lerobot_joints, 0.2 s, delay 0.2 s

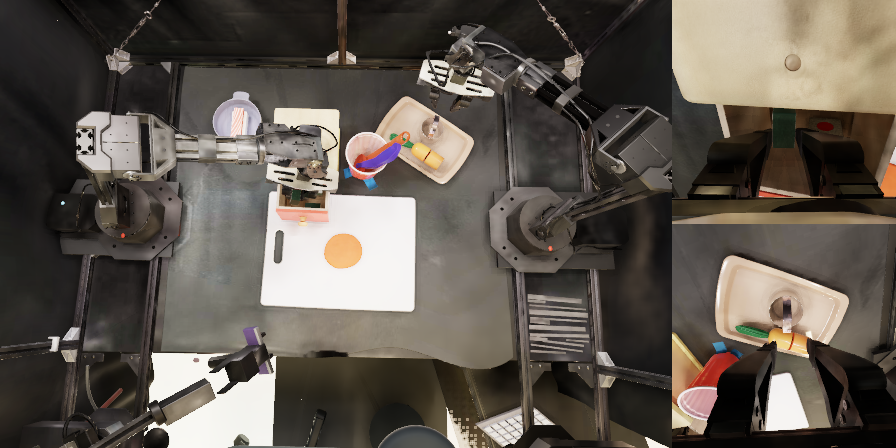R joints -49 -1 17 1 73 56, 248 -237 146, -1 1 -100, -24 -97 -1, 29. L joints 10 22 2 -3 80 -78, 52 88 71, -10 22 -97, -5 -97 -22, 20. Camera -201 -18 1019, 20 1 -98, 3 -100 -1
{"right_j1.pos": -48.8, "right_j2.pos": -1.3, "right_j3.pos": 17.5, "right_j4.pos": 1.2, "right_j5.pos": 73.4, "right_j6.pos": 56.1, "right_grip.pos": 51, "left_j1.pos": 9.6, "left_j2.pos": 21.8, "left_j3.pos": 2.2, "left_j4.pos": -2.5, "left_j5.pos": 80.0, "left_j6.pos": -77.7, "left_grip.pos": 34}

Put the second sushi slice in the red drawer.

{"right_j1.pos": -48.8, "right_j2.pos": -1.3, "right_j3.pos": 17.5, "right_j4.pos": 1.2, "right_j5.pos": 73.4, "right_j6.pos": 56.1, "right_grip.pos": 51, "left_j1.pos": 9.0, "left_j2.pos": 22.1, "left_j3.pos": 4.1, "left_j4.pos": -2.7, "left_j5.pos": 77.7, "left_j6.pos": -78.3, "left_grip.pos": 0}
